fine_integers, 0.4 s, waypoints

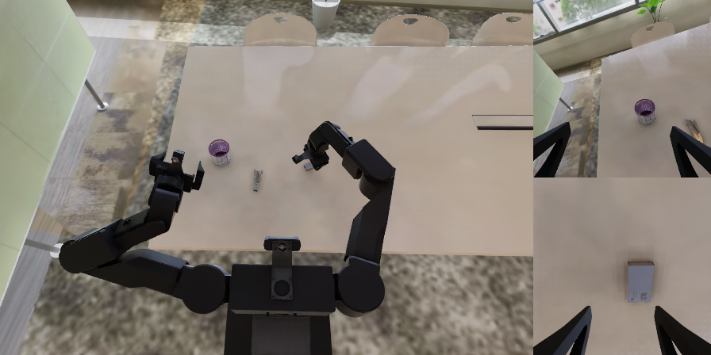R 554 -147 59, 1 -1 -100, 91 41 0, 58. L 340 295 422, 95 -2 -32, -12 -94 -32, 100. Camera -128 15 1173, 48 3 -88, 2 -100 -2
55372,-14653,5946,17052,26252,-26,5776,33978,29518,42158,-23748,4305,-17020,9955

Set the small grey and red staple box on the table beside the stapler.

56030,-13996,5647,16786,26377,-45,5777,33978,29518,42157,-23748,4305,-17020,9933
